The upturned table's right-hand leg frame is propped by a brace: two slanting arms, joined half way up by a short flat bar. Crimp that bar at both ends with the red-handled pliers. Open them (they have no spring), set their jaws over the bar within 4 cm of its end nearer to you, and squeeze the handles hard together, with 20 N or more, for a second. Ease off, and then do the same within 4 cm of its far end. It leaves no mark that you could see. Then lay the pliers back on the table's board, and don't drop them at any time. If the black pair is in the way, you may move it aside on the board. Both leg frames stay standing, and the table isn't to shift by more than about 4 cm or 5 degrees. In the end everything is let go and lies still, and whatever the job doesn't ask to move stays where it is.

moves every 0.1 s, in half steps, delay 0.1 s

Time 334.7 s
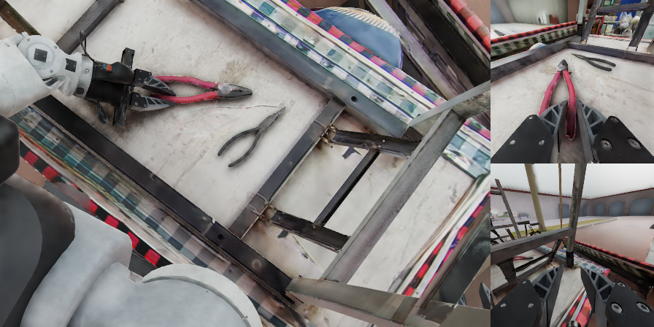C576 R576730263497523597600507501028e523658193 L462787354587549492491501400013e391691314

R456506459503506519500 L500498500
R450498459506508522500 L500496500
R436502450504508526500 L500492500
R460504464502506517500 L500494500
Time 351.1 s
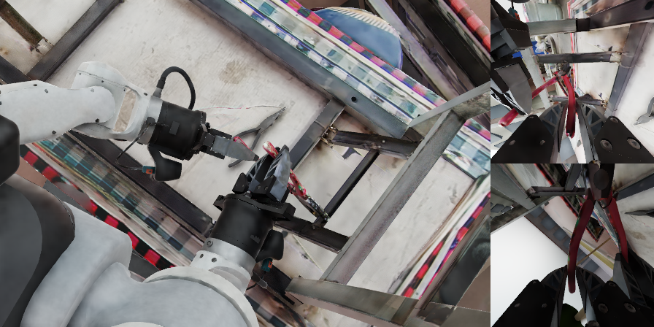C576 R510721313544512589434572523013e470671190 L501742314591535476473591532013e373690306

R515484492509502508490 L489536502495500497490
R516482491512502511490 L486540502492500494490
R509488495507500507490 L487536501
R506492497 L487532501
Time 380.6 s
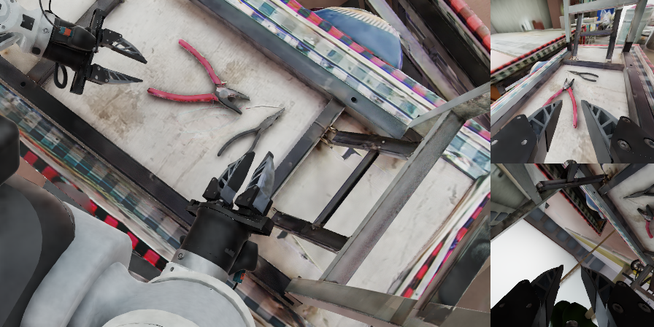C576 R502708308546510588430565529029e468661184 L451761358585550483474511404031e361680318

hold
hold
hold
hold
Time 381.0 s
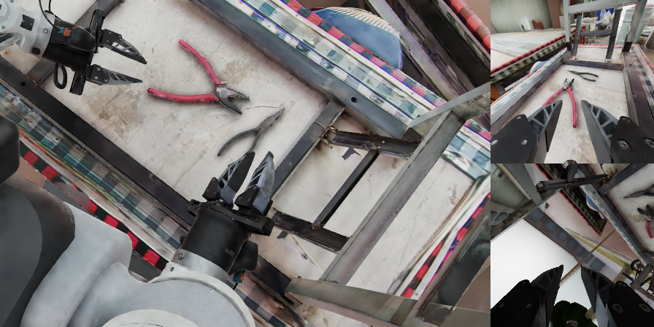C576 R502708308546510588430565529029e468661184 L451762358585550482473511404031e361680318

hold
hold
hold
hold
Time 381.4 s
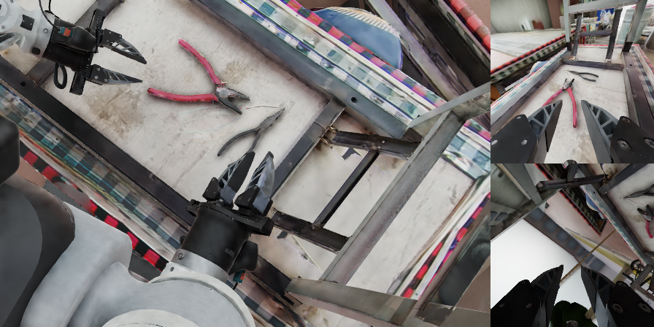C576 R502708308546510588430565529029e468661184 L451762358585550482474511404031e361680318

hold
hold
hold
hold
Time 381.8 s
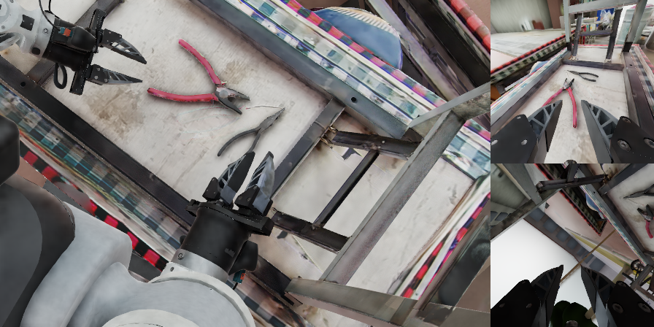C576 R502708308546510588430565529029e468661184 L451762358585550482474511404031e361680318

done
